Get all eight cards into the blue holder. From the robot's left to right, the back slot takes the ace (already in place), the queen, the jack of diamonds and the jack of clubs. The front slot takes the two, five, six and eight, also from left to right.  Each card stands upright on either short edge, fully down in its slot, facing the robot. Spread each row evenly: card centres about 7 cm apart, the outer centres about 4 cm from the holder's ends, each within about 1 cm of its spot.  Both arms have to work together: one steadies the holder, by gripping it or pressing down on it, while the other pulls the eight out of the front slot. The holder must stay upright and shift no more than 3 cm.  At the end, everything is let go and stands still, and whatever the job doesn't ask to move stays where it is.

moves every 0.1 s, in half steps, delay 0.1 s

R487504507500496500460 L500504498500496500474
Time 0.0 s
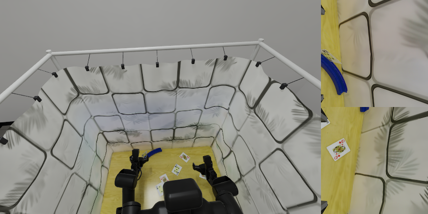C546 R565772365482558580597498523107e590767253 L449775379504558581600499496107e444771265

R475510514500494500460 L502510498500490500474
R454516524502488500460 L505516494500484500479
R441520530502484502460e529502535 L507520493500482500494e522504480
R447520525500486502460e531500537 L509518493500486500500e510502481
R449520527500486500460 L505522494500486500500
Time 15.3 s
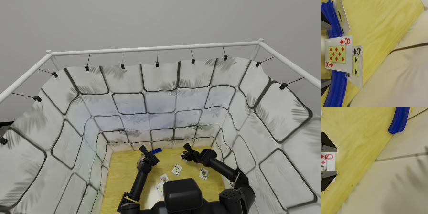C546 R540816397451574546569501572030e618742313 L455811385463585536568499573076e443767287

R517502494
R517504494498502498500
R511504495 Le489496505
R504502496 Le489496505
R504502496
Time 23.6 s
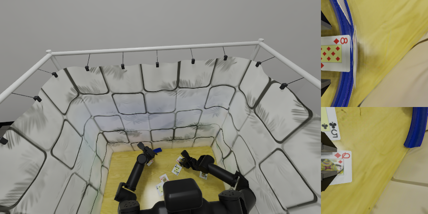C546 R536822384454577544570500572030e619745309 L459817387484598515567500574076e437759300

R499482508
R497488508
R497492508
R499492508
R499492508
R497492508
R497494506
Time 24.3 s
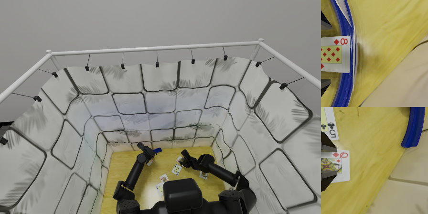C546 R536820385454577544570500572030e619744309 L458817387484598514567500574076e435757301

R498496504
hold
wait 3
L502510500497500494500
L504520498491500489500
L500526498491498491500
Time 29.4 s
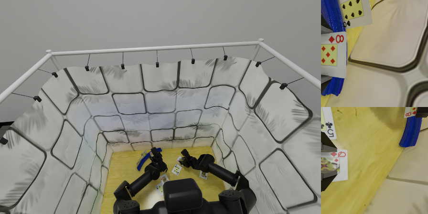C546 R536820385454577545570500572030e619744309 L474810398466560572588493547062e434759298

L529492535526512519490
L527490537528512519490e542512506
L518496520517508512504
L508506517511504509500
L510502525513506511490
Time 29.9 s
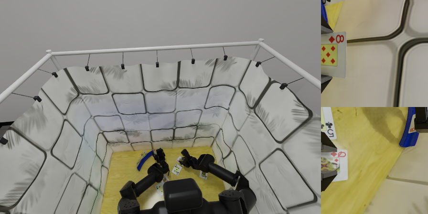C546 R536820385454577545570500572030e619744309 L479808405467539586593496537062e442761299

L514502523513508511490
L507498515508504505504
L501506510504500502500
L501508512504500502490
L501510512
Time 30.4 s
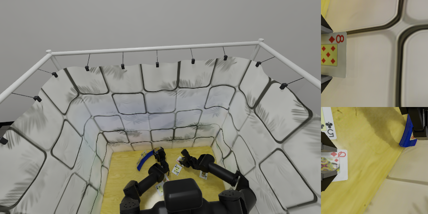C546 R536820385454577545570500572030e619744309 L481809410468530590594499534062e447761301

L499510512502502502504
L501506508
L500506504502500500490
L502506502
L502506500500500500504
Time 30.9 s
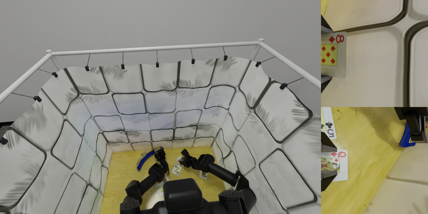C546 R536820385454577545570500572030e619744309 L480811412468529590594499533062e449761302

L502504500
L502502500500500500490
hold
L502500500500500500504
hold
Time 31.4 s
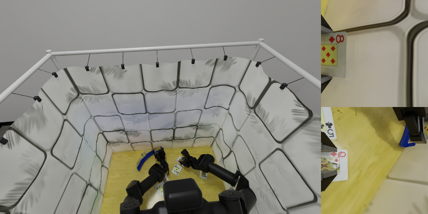C546 R536820385454577545570500572030e619744309 L480811412468529590594499533062e450761302

L502500500500500500490
hold
L500502500500500500504
L498502496498500500500
L499500494498500500490
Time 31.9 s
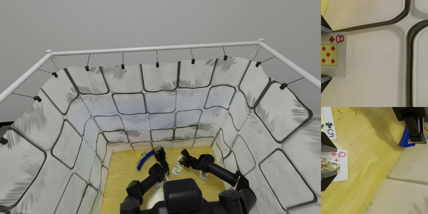C546 R536820385454577545570500572030e619744309 L481811412469529590594499533062e450761302

L496502496
L496506498498500500504
L498508498
L498508498500500502490
L498510498
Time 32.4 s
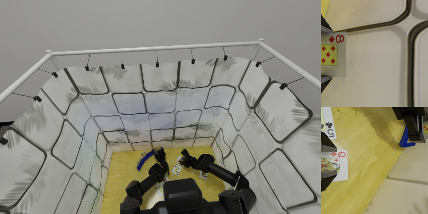C546 R536820385454577545570500572030e619744309 L480812411468529590594500533062e450761301

L502510498500500500504
L502508500
L500508500500500500490
L500510500
L498510500498500500504
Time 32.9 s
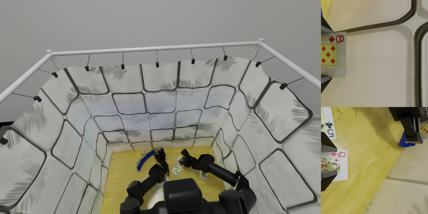C546 R536820385454577545570500572030e619744309 L480814411468529590594500533062e451762302

L500504500e499494508
L500502500500500500490
hold
L498500502500500500504
hold
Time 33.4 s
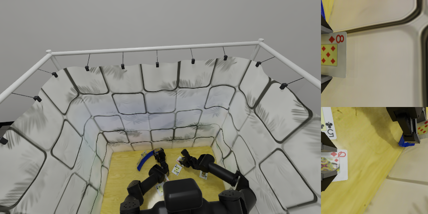C546 R536820385454577545570500572030e619744309 L480815411468530590594500533062e451761302

L500498502500500500490
hold
L498500500500500500504
hold
L498500500500500500490
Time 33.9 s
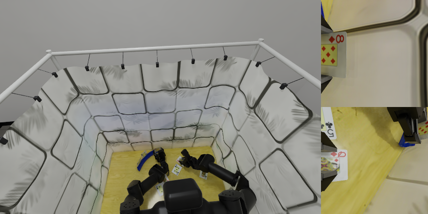C546 R536820385454577545570500572030e619744309 L480815411469530590594500533062e451761302

hold
L500500500500500500504
R500500498498504500540 L500506500
R498500496496508500540 L500510500500500500490
R495500491492512499534 L502508500
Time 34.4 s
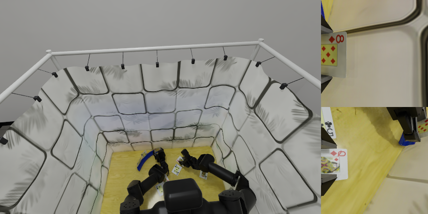C546 R536819385456577545572500570061e618745309 L480815411468530590594500533062e452761302

R493500487490516499514 L502504498500500500504
R491500487488518501505 L502502498500500500517
R490500483488520501500 L502502498500500500517
R492500483486524499500 L503498494500500500513
R490500483484524498500 L505494490
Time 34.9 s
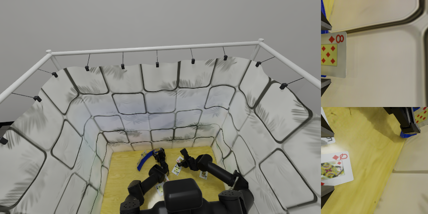C546 R535819382465582544583506555074e615748309 L480816411468530590594500533077e451761302

R489500485486524499500 L508482479
R493502485486524499500 L511474467
R492504481486524501500 L506468462496508500460
R492502483486524501500 L498466462490514501460
R492502483484524498500 L475462465484522502460
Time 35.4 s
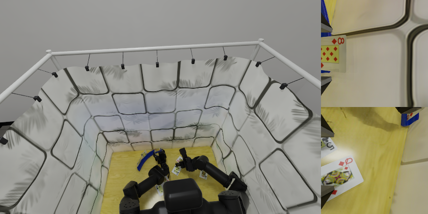C546 R532819379474588540593511535074e608753307 L481810403472533590596502529049e439759299

R491502485484524498500e465528487 L471458469480528504478
R491502485486524499500e465528485 L458456474480530504490
R492504481486524501500 L464456474480532504500
R492502481486526501500 L460458476480530504500
R492502481484526498500 L462456478482530504500
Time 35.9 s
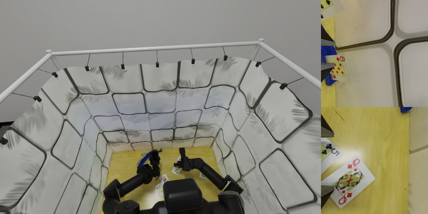C546 R530819376484593534598512512074e601759305 L473802395495551586600508502028e415746295

R490502481484524498500 L462458480482530504500
R492502483486524501500 L460460480480530504500
R492502483486524501500 L457466488480530504500
R492502481484524498500 L454470496481530506500
R490502483484524498500 L454478502479528506500
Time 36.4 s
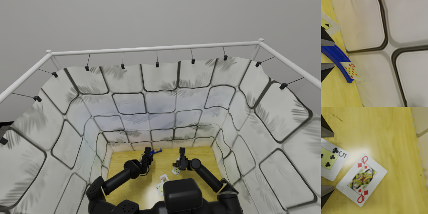C546 R528819372492597525599511489074e594762303 L464795390516567572596508472028e400730293

R490502483484524498500 L453482504480528504500
R492502481486524501500e488502501 L451484507480528504500
R490502481486524501500e495498506 L449486507481528506500
R494500483486522497500 L451486505481528506500
R491498485486524499500 L451488503479526506500
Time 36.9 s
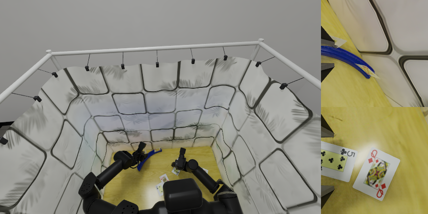C546 R525819368496599513593509465074e591762304 L454793389531580551584502445028e397721296

R497500486486522495500 L461496508481522506500
R497498486488520495500e525460555 L475506514485520505500
R497496492492512495500 L493518513492512503500
R499498494494506497500 L499522512
R499500494494506499500 L507522509
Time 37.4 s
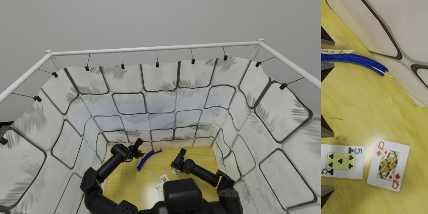C546 R524819365499600504587503450075e595756314 L449795391534586537575499434028e399718301

R503500494496506500500 L505520507
R502500496496504498500e508482519 L506516505
R502500496e512478523 L504512502
R502498500500502498500 L504512504
R502500496498504500500 L504514504
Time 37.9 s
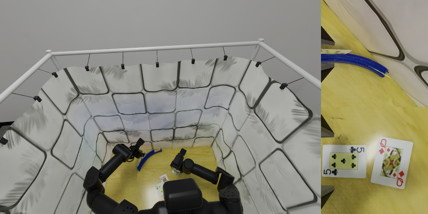C546 R524819365499600502584501446075e596753317 L449798393534586537575499434028e401719303

R501500492496506500500 L506514505
R499500494e508478525 L504510502
R496500496e508476525 L502506500
R506498503
hold
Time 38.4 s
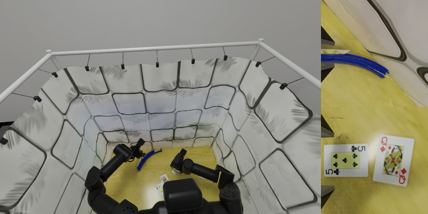C546 R523819364499600500583501444075e596751319 L450800393534586537575499434028e402720303

hold
hold
hold
hold
hold
hold
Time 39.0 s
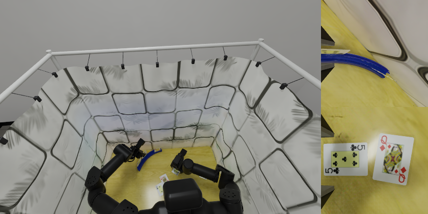C546 R524819364500600500583500444075e596751320 L450800393534586537575499434028e402720303

R498516504 L502500500
R498530504500498500500 L504500500502502502500
R498534502
R498526502e494488518 L504498500502502502500
R498520500e498484520 L502498502
R504514504 L504498502504500502500
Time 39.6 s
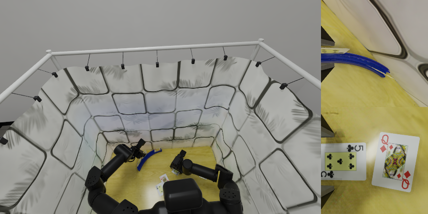C546 R523825364499600500583501445075e595751321 L451800393534586537575500433028e402720304

R504516502 L502498502
R502516500 L504498500
R498516498e497490514 L500498500502500502500
R498516498e496488516
R504508502
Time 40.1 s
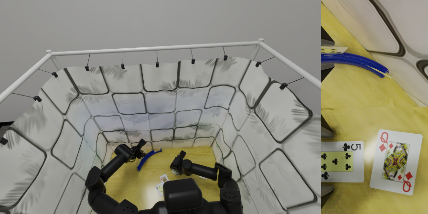C546 R523828364499600500583501445075e595749323 L452800393533586539574502433028e402720303

R504504502
hold
R502502502500500500483 L500498502502500502471
R502502502500500500483 L500498500500500502471
R502502500500500500488 L502498500500500500482
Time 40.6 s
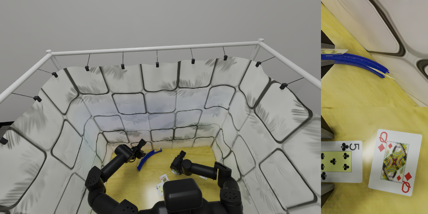C546 R523828365499600500584501445063e595748324 L451800393531587539574503433001e402720303

R502504498500500498495
R502504498
R502504496
R502504498498500500506
R502504498
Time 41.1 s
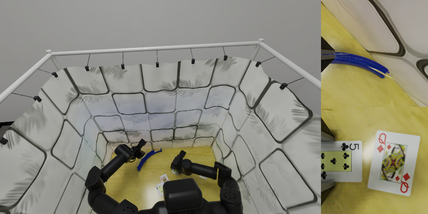C546 R523828365500600500584500445062e595748324 L451800393532586539574503433001e402720303

R502504498
R502504498
R502504498
R502504498
R502504498
R502504498
R502504498
R502504498
R502504498
R502504498
R502504498
R502504498
R502504498
R502504498
R502504498
R502494498 L500496500
R502486498 L500492500
R500468498504496498500 L498482500
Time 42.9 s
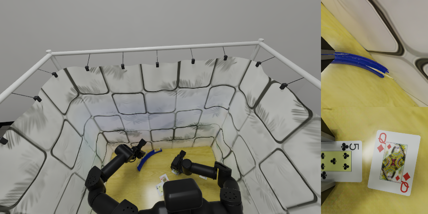C546 R524828364500600499584499445062e596747325 L452799393532586539574503433001e402720304

R498452500508492499500 L496472500
R498454498514482497500e522470518 L504464504500504502499
R498464496520476496500e522466520 L511464509502508502499
R501470494523474494500 L536476522502518500499
R499474492523474494500 L556492526500526500499
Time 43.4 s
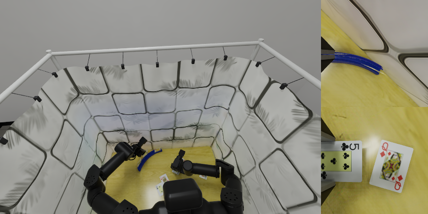C546 R524819363502599511590503456062e599743327 L454793394534586538571503430001e402718305

R501484494512482497500 L542500520500518502499
R499484492514482497500 L530514519500514502499
R500476496520476496500e513474513 L532530521500518502499
R497474488523470494500e515470515 L525542514500514502499
R501470494525470492500 L505546507
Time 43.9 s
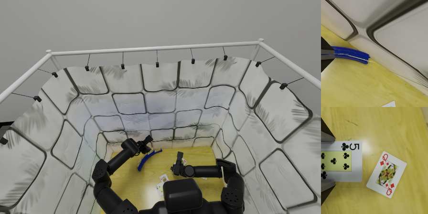C546 R524814362502595530598505479062e603739328 L467796400540586532557504418001e409719313

R499474490525472494500 L492538499
R499474488523472494500 L496526496e504520496
R501474488523470492500 L496510500e502514496
R501474490525470492500 L498506498
R501474490523472494500 L496502500
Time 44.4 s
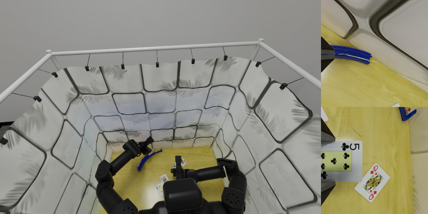C546 R524808359497586551600500505062e607735328 L466801401540586532557504418001e411722314

R499474488523472494500 L496504498
R499474490525472494500 L496504498
R499476488523472494500 L496504500
R501476488521472494500 L496502500
R499474490523472494500
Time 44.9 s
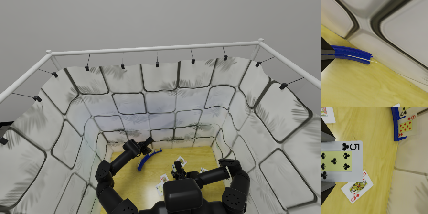C546 R523802357487574565595492529062e611731328 L466801401539586532557504418001e411722313

R499476490523474494500
R499478490519476494500
R501484494515482495500
R500484496512486497500
R501486494512486497500
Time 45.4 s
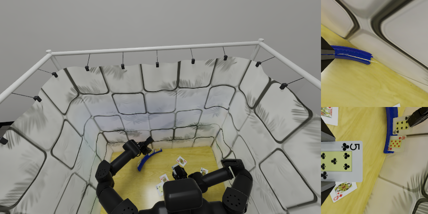C546 R523797355477564573588482544062e615728327 L466801400539586532557504418001e411722313

R499484494512484497500
R500488496508488497500
R500488498508492497500
R498488498508492499500e511502489
R500494498506494499500e511504489
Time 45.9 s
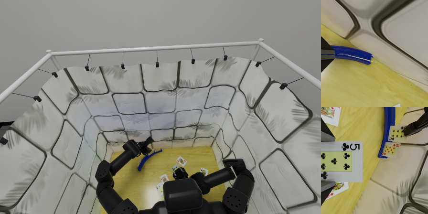C546 R523795354471559575583476551062e616727327 L466801400539586532557504418001e411722313

hold
hold
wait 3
L502502498
L502502498500498498499
L502504498
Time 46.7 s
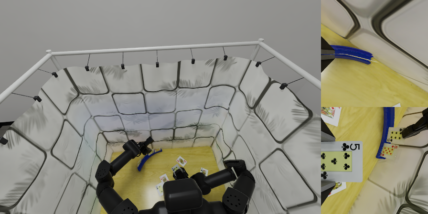C546 R523794353470558576582475552062e617727326 L466802400539586532557504418001e411723313

L500506500
L502506502
L502506504
L502506502
L502506502
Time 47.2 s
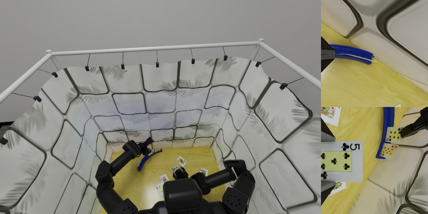C546 R523794353470558576582475552062e617727326 L466803400540586532558504418001e411723313

L502508502
L502508502
L502508502
L502508502
L502504502
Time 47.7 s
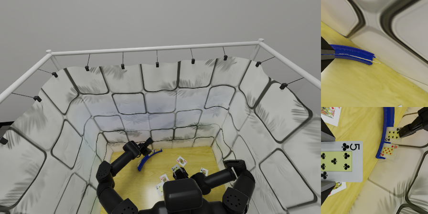C546 R523794353470558576582475552062e617727326 L466805400540586532558504418001e412724313

hold
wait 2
L502506502
L502512500
L500510498
hold
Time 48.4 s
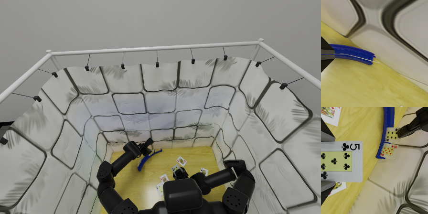C546 R523794353470558576582475552062e617727326 L466806400540586532558504418001e412725313

L500502500500500502520
L500502500500500502520
L500500500500500500516
L498498502500500500505
hold
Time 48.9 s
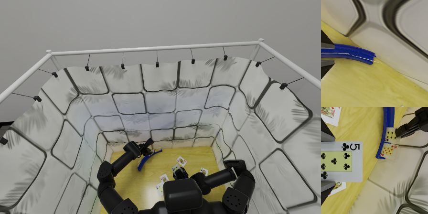C546 R523794353470558576582475552062e617727326 L466807400539586532558504418020e412725313

hold
hold
L500494500
L500490500
L500476500
L502462500
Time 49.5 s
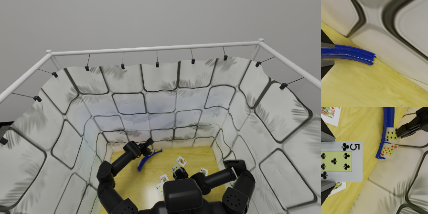C546 R523794353470558576582475552062e617727326 L466805400539587531557504418020e412724313

L506444499
L509436493500500498500
L524444476495502493507
L540458460489506491507
L538472461489506493505
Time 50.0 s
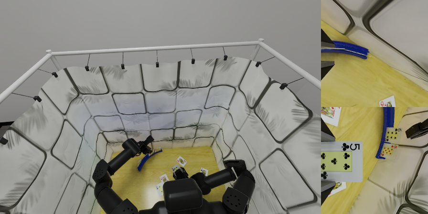C546 R523794353470558576582475552062e617727326 L469794396542586528557500418023e409720313

L538478459489506491500
L543480452485506489500
L550482445483506488500
L551482447485506490500e504512500
L553482447485508489500e506514501
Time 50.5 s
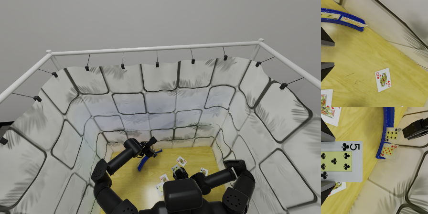C546 R523794353470558576582475552062e617727326 L480788383550585514552483416026e409719313

L556482443483508486500
L534490465489506493500
L539488470489506493500
L550484461483506488500
L556478459481508486500
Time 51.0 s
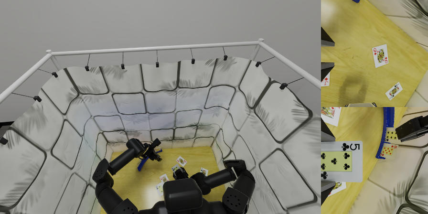C546 R523794353470558576582475552062e617727326 L490785373557582501545470416026e411720314

L556480461481508486500
L560480462479508486500
L560478462479508486500
L560486464481508488500
L555494469485506490500
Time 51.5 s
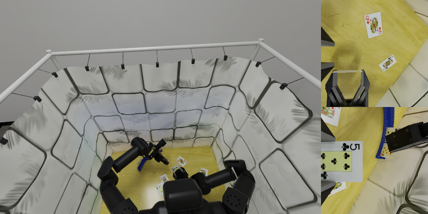C546 R523794353470557576582475552062e617727326 L506779363567572482534449421026e417722318

L547498472487506491500
L526500484492504495500
L521508490e516518502
L521516490e516522502
L523518488496500498500
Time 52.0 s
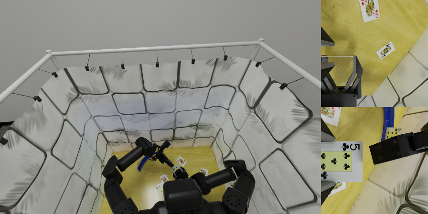C546 R523794353470557576582475552062e617727326 L513780359569569476530444423026e421725320

L517514492
L515510495
L513506495
L511508495
L513510495
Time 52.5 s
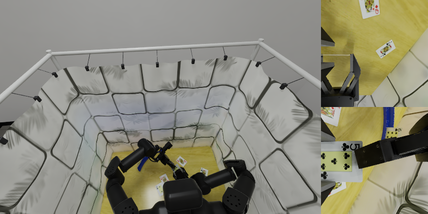C546 R523794353470557576582475552062e617727326 L517783357569568475529442424026e423728321

L513510495
L511508495
L504504498
L502502498
hold
